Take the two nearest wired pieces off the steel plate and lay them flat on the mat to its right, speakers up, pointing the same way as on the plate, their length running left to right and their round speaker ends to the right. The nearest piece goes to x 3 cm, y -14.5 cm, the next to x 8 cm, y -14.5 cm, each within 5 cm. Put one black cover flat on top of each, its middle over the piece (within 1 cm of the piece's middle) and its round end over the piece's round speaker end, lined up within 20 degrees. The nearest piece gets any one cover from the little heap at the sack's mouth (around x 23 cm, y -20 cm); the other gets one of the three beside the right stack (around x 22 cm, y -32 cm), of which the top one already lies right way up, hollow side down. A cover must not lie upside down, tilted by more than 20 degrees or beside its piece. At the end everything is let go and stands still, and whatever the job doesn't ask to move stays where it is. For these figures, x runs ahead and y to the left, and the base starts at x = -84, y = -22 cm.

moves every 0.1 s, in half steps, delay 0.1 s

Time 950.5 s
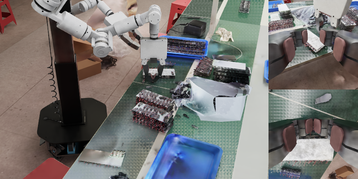C534 R526779690500600497400501508016e451700679 L508739730566546441432504427045e379726843 E500528

hold
hold
hold
hold
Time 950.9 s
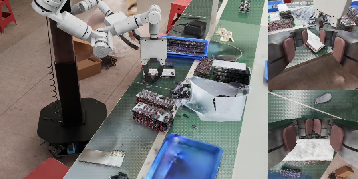C534 R526779690500600497400501508016e451700679 L508739730566546441432504427046e379726843 E500528

hold
hold
hold
hold
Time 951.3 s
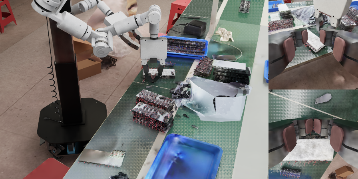C534 R526779690500600497400501508016e451700679 L508739730566546441432504427046e379726843 E500528

hold
hold
hold
hold
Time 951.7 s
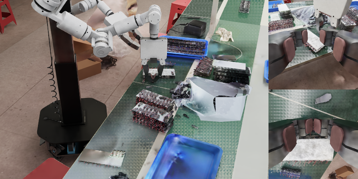C534 R526779690500600497400501508016e451700679 L508739730566546441432504427046e379726843 E500528

hold
hold
hold
hold
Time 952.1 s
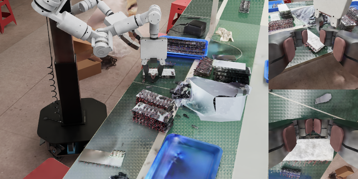C534 R526779690500600497400501508016e451700679 L508739730566546441432504427045e379726843 E500528

hold
hold
hold
hold
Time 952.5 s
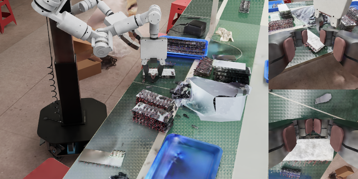C534 R526779690500600497400501508016e451700679 L508739730566546441432504427047e379726843 E500528

hold
hold
hold
hold
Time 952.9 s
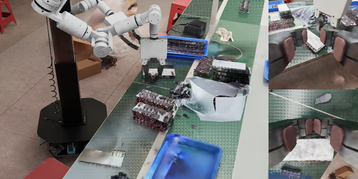C534 R526779690500600497400501508016e451700679 L508739730566546441432504427047e379726843 E500528

hold
hold
hold
hold
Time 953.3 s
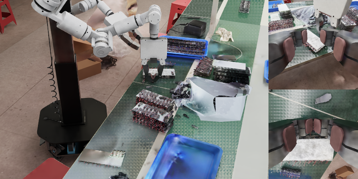C534 R526779690500600497400501508016e451700679 L508739730566546441432504427047e379726843 E500528

hold
hold
hold
hold
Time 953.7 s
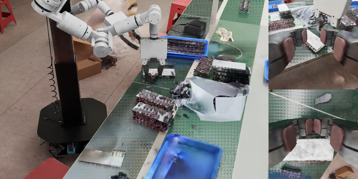C534 R526779690500600497400501508016e451700679 L508739730566546441432504427047e379726843 E500528

hold
hold
hold
hold
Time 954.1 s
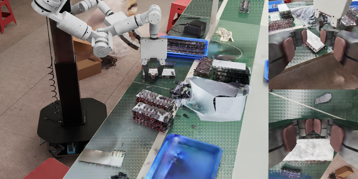C534 R526779690500600497400501508016e451700679 L508739730566546441432504427048e379726843 E500528

hold
hold
hold
hold
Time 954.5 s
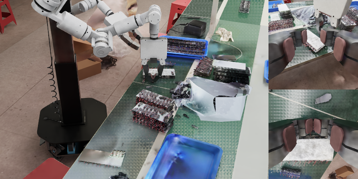C534 R526779690500600497400501508016e451700679 L508739730566546441432504427048e379726843 E500528

R500500498500502500507
R499502496500502500507
R501502496
R501502496500502500500
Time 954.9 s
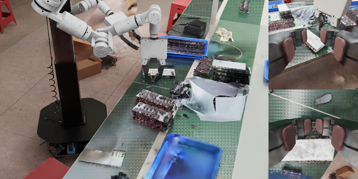C534 R526779690501600497400501508024e451700679 L508739730566546441432504427048e379726843 E500528

R499502496
hold
R500504498
R500504500e504502488
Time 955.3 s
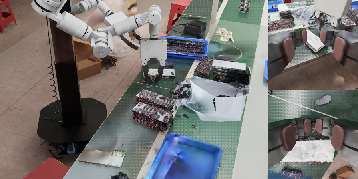C534 R526779689501600497400501509023e451701678 L508739730566546441432504427047e379726843 E500528

R500504500e504502486
R501506496
R498506498
hold
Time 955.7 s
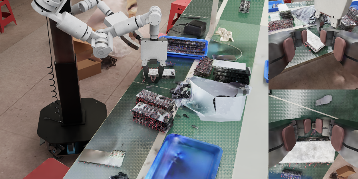C534 R526780689500600498400501509023e452701677 L508739730566546441432504426047e379726843 E500528

R500502500500502500495
R500502500500502500495
hold
hold
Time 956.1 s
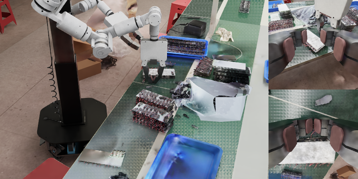C534 R526781689500600498401501510018e451701677 L508739730566546441432504426047e379726843 E500528

hold
hold
hold
hold
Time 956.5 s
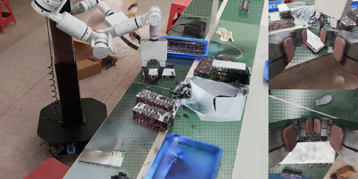C534 R526781689500600498401501510018e451701677 L508739730566546441432504426047e379726843 E500528

hold
hold
hold
hold
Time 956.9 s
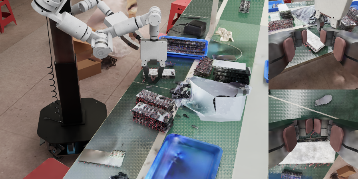C534 R526781689500600498401501510018e451701677 L508739730566546441432504426046e379726843 E500528

hold
hold
hold
hold
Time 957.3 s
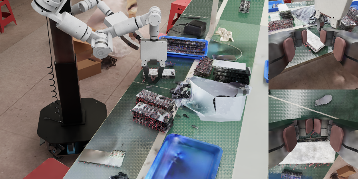C534 R526781689500600498401501510018e451701677 L508739730566546441432504426047e379726843 E500528

hold
hold
hold
hold
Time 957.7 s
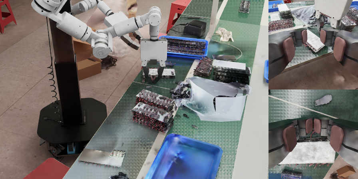C534 R526781689500600498401501510018e451701677 L508739730566546441432504426046e379726843 E500528

hold
hold
hold
hold
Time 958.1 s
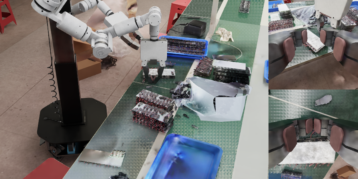C534 R526781689500600498401501510018e451701677 L508739730566546441432504426046e379726843 E500528

hold
hold
hold
hold
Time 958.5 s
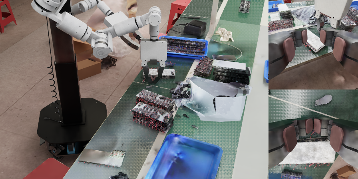C534 R526781689500600498401501510018e451701677 L508739730566546441432504426045e379726843 E500528

hold
hold
hold
hold
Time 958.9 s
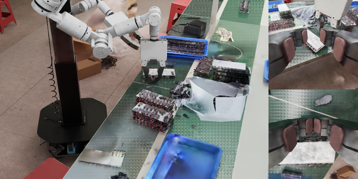C534 R526781689500600498401501510018e451701677 L508739730566546441432504426045e379726843 E500528

hold
hold
hold
hold
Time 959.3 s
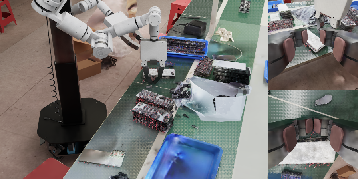C534 R526781689500600498401501510018e451701677 L508739730566546441432504426045e379726843 E500528

hold
hold
hold
hold
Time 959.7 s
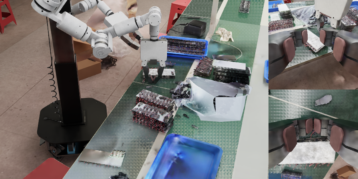C534 R526781689500600498401501510018e451701677 L508739730566546441432504426045e379726843 E500528

hold
hold
hold
hold
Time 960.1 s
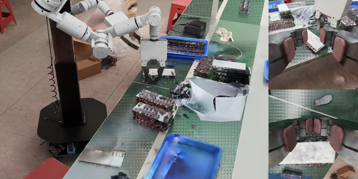C534 R526781689500600498401501510018e451701677 L508739730566546441432504426045e379726843 E500528

hold
hold
hold
hold
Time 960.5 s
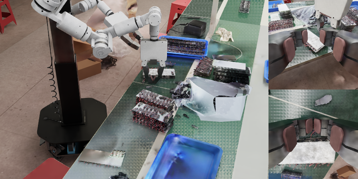C534 R526781689500600498401501510018e451701677 L508739730566546441432504426046e379726843 E500528

hold
hold
hold
hold
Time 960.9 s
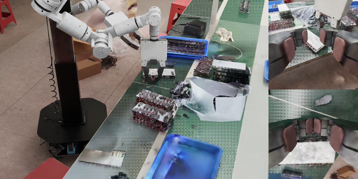C534 R526781689500600498401501510018e451701677 L508739730566546441432504426046e379726843 E500528

hold
hold
hold
hold
